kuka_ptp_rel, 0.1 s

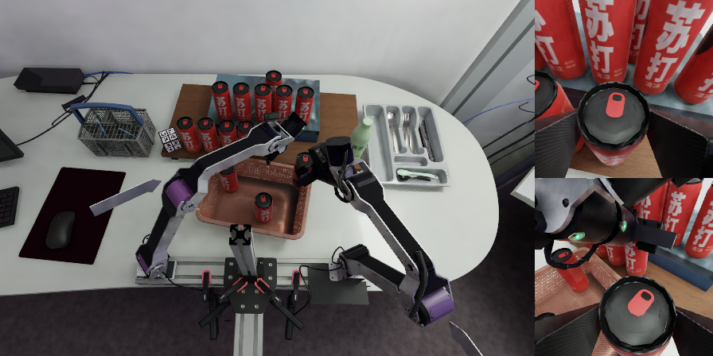R joints 24 57 49 -33 -8 -6, 269 -151 235, 62 42 -66, 56 -83 0, 55. L joints -50 128 114 -46 -41 -47, 426 -47 183, 75 12 -65, 16 -99 0, 55. Camera -158 -47 940, 47 0 -88, 1 -100 0

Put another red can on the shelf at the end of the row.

R: GRIP(14.3)
L: PTP_REL {A1 0.00, A2 -0.03, A3 -0.25, A4 0.34, A5 -0.01, A6 0.00}
L: GRIP(13.3)
